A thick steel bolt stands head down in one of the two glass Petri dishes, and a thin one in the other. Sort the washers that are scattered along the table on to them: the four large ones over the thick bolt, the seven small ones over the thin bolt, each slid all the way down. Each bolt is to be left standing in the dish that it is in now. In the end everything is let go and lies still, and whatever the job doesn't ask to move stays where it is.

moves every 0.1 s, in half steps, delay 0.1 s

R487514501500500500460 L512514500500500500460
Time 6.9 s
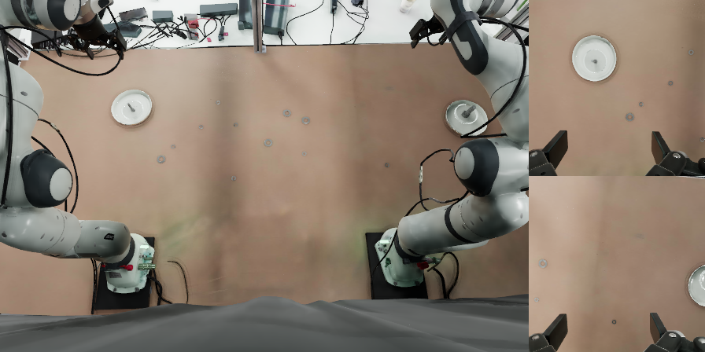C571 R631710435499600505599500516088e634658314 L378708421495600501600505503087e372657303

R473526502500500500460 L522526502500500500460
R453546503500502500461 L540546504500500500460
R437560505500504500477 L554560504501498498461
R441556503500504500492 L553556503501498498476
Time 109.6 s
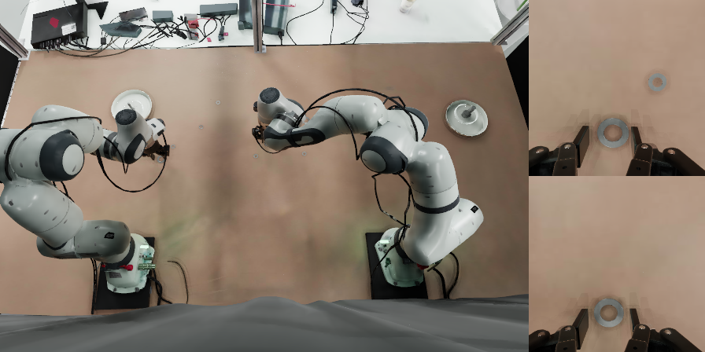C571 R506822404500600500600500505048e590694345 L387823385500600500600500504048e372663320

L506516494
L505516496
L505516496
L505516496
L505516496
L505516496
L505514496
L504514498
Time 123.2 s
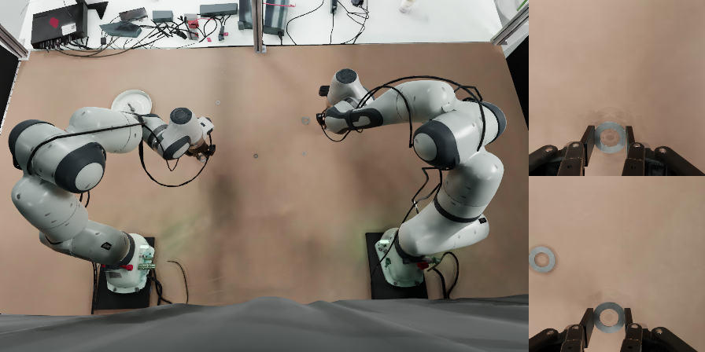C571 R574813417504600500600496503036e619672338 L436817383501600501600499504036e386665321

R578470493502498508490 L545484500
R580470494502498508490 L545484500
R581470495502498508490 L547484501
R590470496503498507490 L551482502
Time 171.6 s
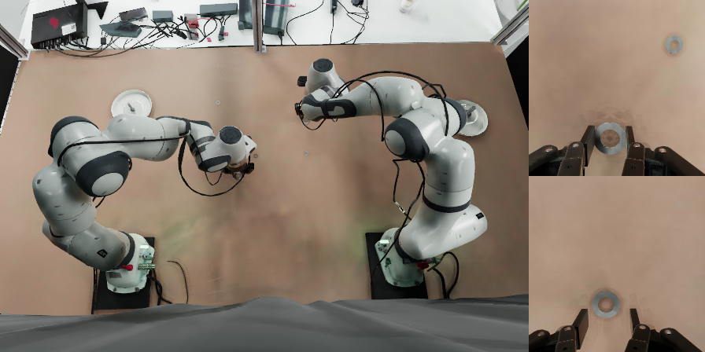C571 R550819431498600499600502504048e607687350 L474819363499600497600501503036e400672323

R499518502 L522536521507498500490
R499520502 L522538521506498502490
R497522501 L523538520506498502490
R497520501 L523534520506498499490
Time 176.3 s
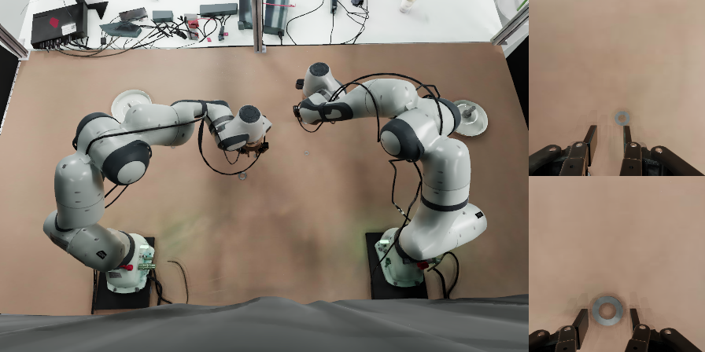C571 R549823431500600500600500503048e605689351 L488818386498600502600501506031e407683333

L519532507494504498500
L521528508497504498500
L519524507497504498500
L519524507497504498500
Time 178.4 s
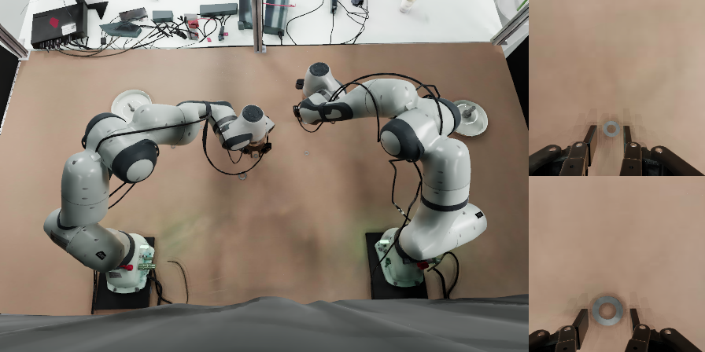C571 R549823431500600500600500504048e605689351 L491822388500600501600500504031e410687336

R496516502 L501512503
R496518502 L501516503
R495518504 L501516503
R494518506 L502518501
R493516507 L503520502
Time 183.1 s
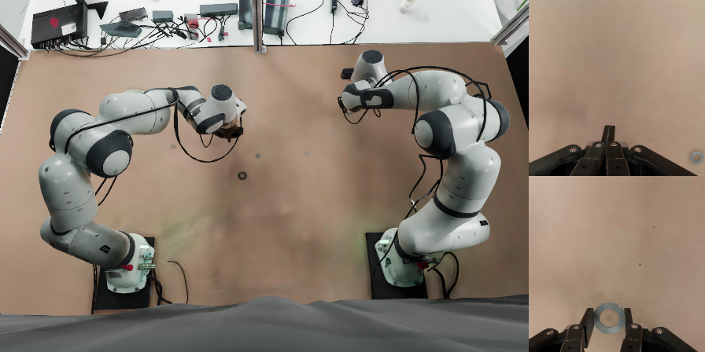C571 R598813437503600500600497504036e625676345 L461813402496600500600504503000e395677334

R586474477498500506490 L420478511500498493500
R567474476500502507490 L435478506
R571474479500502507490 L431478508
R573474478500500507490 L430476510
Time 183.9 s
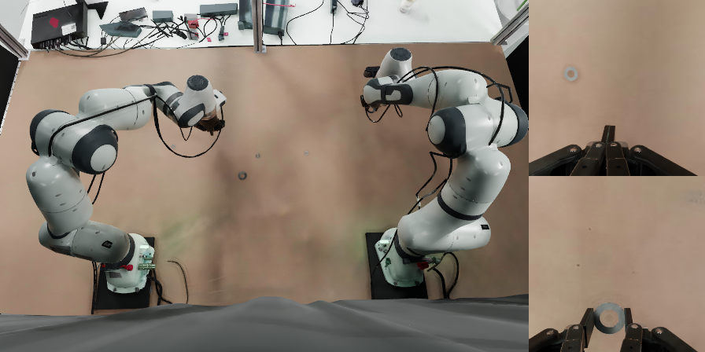C571 R620811438503600500600497504036e632674343 L443811409497600499600503504000e387674334

R583474477500500507490 L419478515
R563476476500500507490 L434480510
R567476476500500507490 L431480511
R567474476500502507490 L429480511
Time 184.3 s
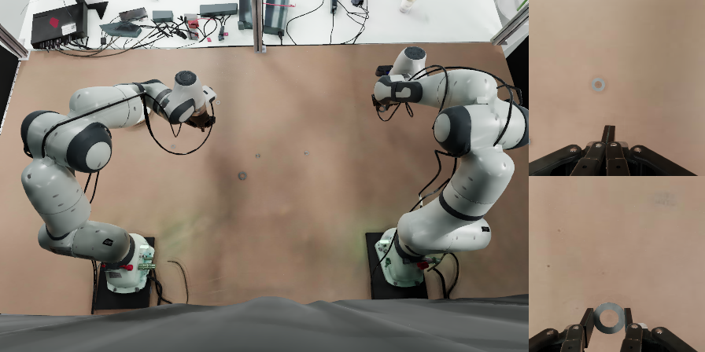C571 R633810438503600500600497504036e636674342 L433810413497600499600503504000e383673333

R579474477500502507490 L419478515
R560474477500502507490 L437480510
R564474477500500507490 L432478509
R568474479498500506490 L431478511
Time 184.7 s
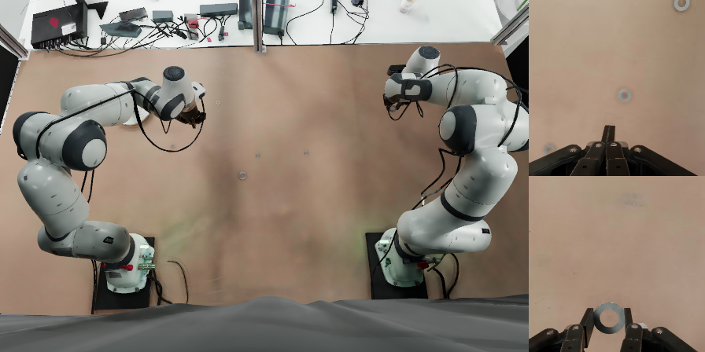C571 R643809438503600500600497504036e639673342 L424809417497600499600503504000e380672333

R578474481498500506490 L422478514
R560474481498500506490 L436480507
R562474485499500509490 L432480509
R565474487499500509490 L430480510
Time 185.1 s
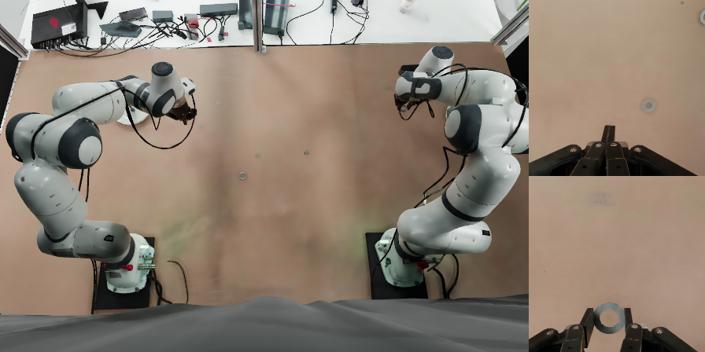C571 R654808438504600501600496504036e642673341 L414808420498600499600502504000e377672333

R577472487499500509490 L422478514
R558476487497502508490 L438478508
R561478489497502508490 L436478511
R564480493499502509490 L432478514
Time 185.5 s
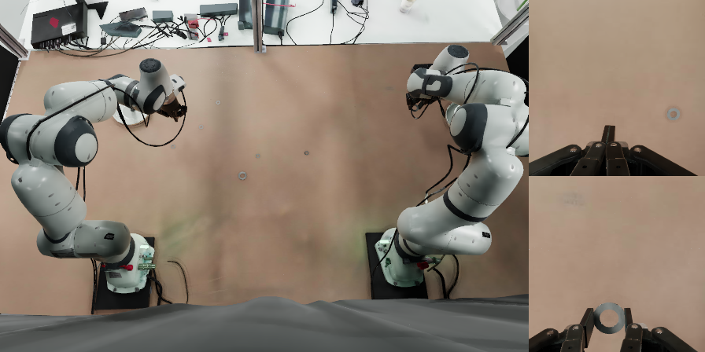C571 R666807437504600500600496504036e645673341 L404808423498600499600502504000e374671333

R576482496499500509490 L423476520
R557486496499500509490 L441478515
R562490499499500509490 L437478517
R564492500499500509490 L434478517
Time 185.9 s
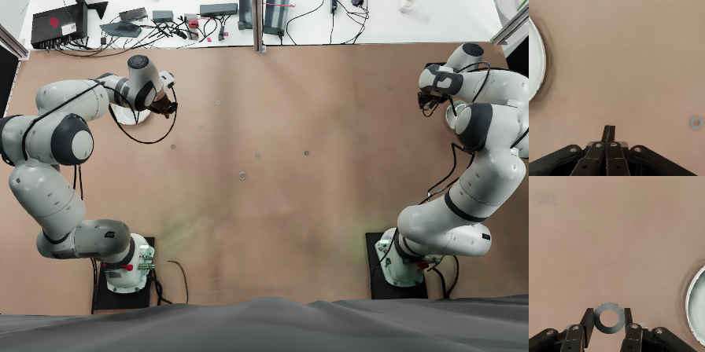C571 R677804437504600500600496504036e648674340 L395807427498600500600502504000e372671333

R577490502499500509490 L425478521
R558492502499500509490 L443480516
R563492502500502507490 L439482518
R564492503502500508490 L438484520
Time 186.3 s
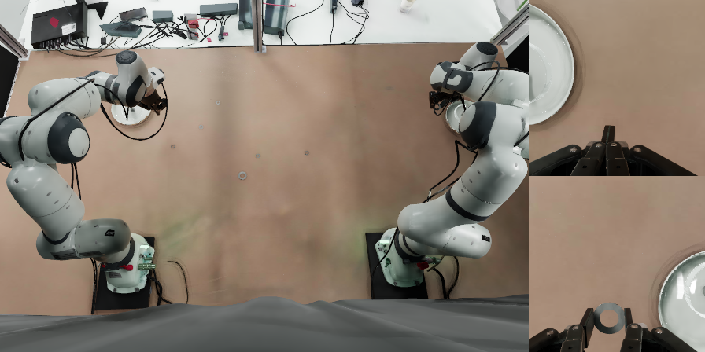C571 R689804437504600500600496504036e652675342 L384804430498600500600502504000e369671333

R576490503501500510490 L429486526
R558490502501500510490 L444490521
R563490502501500510490 L440492523
R566490504501500510490 L438496527
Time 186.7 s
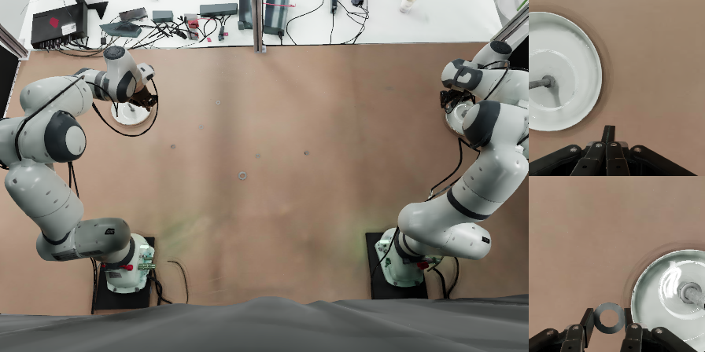C571 R699803438504600500600496504036e656677343 L375802433497600500600503504000e366671333

R577488506501500510490 L429496533
R558490506502500508490 L447500528
R562492506502500508490 L443502530
R565494506502500508490 L440504531
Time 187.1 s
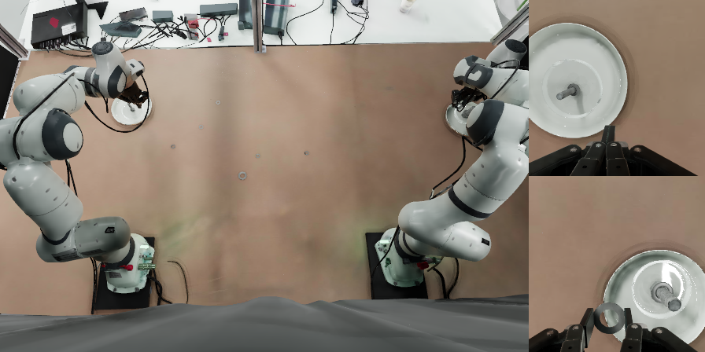C571 R711802438504600499600496504036e660680344 L365801436497600500600503504000e363672334

R572492506501500510490 L436502533
R558492506501500510490 L447502528
R554498508502500511490 L453508525
R544502509504500509490 L462510523
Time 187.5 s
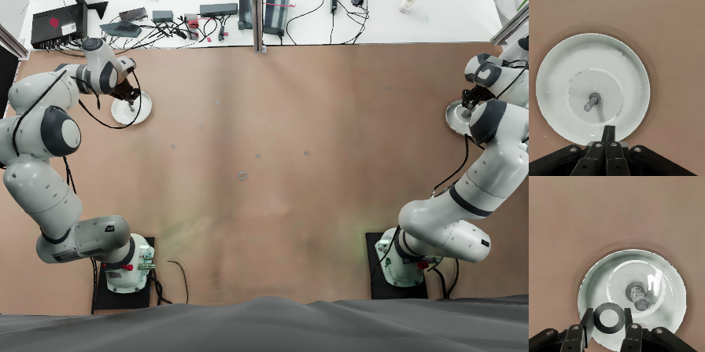C571 R721802438504600499600496504036e664684345 L356801440497600500600503504000e361674336

R538504508504500509490 L467512522
R533502507502500508490 L471512519
R527500506502500508490 L475510517
R518496505504500509490 L481508514
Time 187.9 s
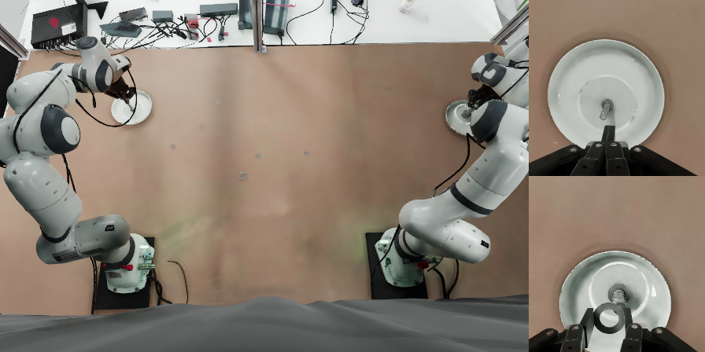C571 R728803439504600499600496503036e667687347 L351802442497600500600503504000e359676338

R510500504504500509490 L486510510
R505504503504500509490 L490512508
R502506501504498509490 L493516507
R502510501504498509490 L493518507
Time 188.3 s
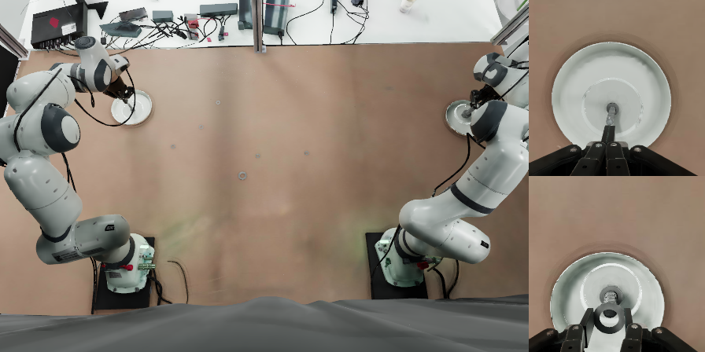C571 R731804439504600499600496503036e668689348 L349803443497600500600503504000e358678339

R503510502504500509490 L492520509
R503506502504500509490 L492516509
R502500504504500509490 L494510510
R500496504505500508490 L495506511
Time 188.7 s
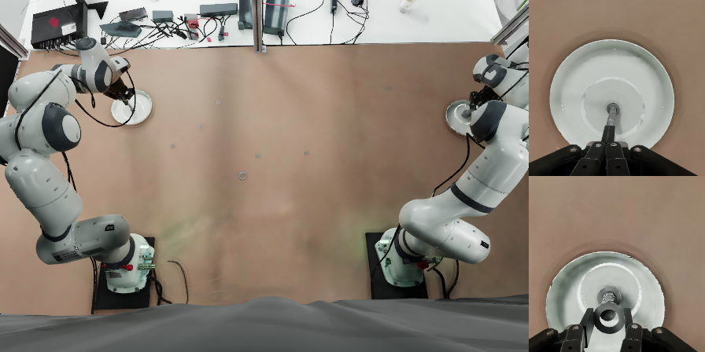C571 R731807439504600498600496504036e669691348 L349806442497600499600503504000e358679340

R498492503505500508490 L495502511
R496490502504500509490 L495502511
R496490502504500509490 L496502510
R497492501503500507490 L495504508
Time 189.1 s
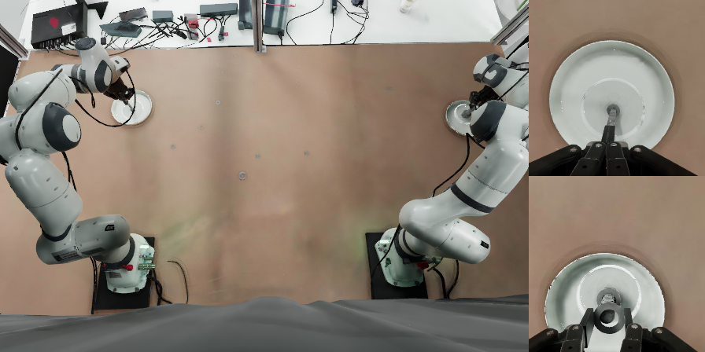C571 R731807439502600499600498504036e669691349 L349806443498600499600502504000e357679340

R498494499 L496504507
R497498498 L498504503
R495498497
R497498498
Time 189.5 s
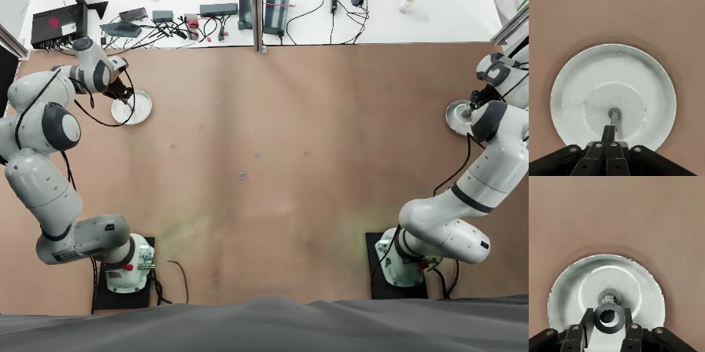C571 R732806439500600500600500504036e670691348 L348806444500600500600500504000e357679341

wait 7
R497502498
R495506497
R495510497
R495512497
R495516497
R495518497
R497518498
R497516501
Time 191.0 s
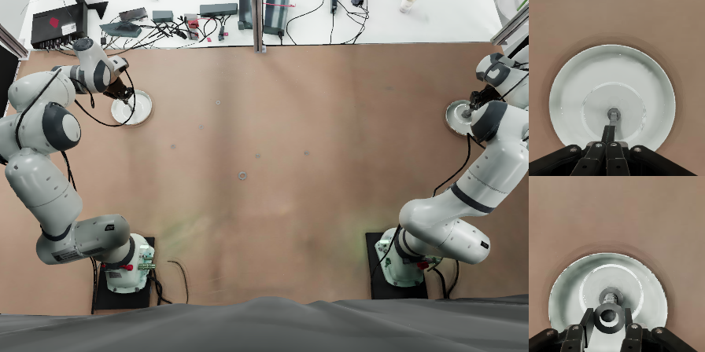C571 R731807439500600499600500504036e670691348 L348806444500600500600500504000e357680341

R499514502
R499512502
R499512502
R499512502
R500512504
R500510504
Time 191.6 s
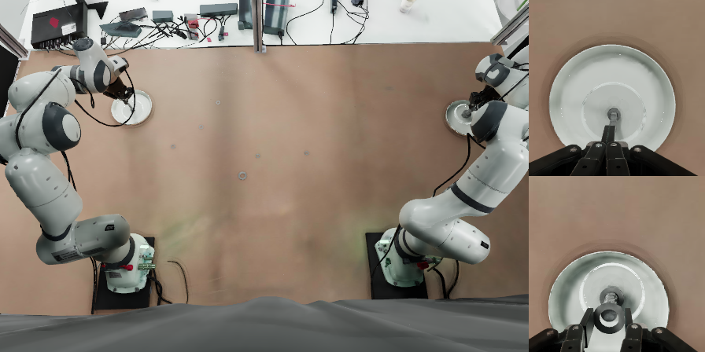C571 R731808438500600499600500504036e670691349 L348806444500600500600500504000e357680341

R500506504
hold
hold
hold
